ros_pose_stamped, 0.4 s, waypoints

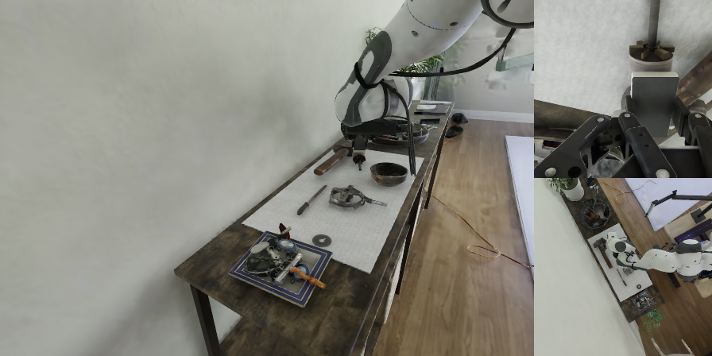R 613 -488 70, 17 -45 -88, 94 34 1, 37. Camera 384 427 408, 50 -74 -45, -84 -53 -7
pose: {position: {x: 0.6127, y: -0.4876, z: 0.0696}, orientation: {x: 0.557, y: 0.793, z: -0.137, w: 0.205}}
gripper: {position: 0.0374}

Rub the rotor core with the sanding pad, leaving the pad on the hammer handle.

pose: {position: {x: 0.5830, y: -0.4343, z: 0.0583}, orientation: {x: 0.549, y: 0.798, z: -0.143, w: 0.203}}
gripper: {position: 0.0000}
